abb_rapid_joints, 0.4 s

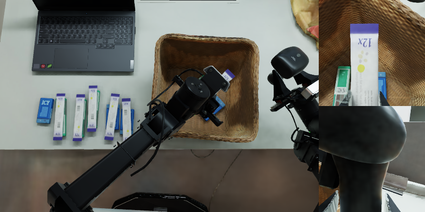R joints -16 111 54 75 -48 13, 496 -295 224, 81 57 17, 58 -82 0, 46. L joints -45 123 114 -33 2 2, 431 -105 184, 51 -56 -66, -72 -69 3, 27. Camera 214 24 914, 23 1 -97, 6 -100 0
T_ROB_R: MoveAbsJ [-15.8,111.0,54.2,74.8,-48.4,12.7], vmax, fine, tool0;
T_ROB_R: g_MoveTo 46.4;
T_ROB_L: MoveAbsJ [-45.0,123.1,114.1,-32.6,2.4,1.8], vmax, fine, tool0;
T_ROB_L: g_MoveTo 27.3;

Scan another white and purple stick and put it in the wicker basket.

T_ROB_R: g_MoveTo 0.9;
T_ROB_L: MoveAbsJ [-42.8,137.8,124.4,-49.6,1.6,6.2], vmax, fine, tool0;
T_ROB_L: g_MoveTo 16.8;
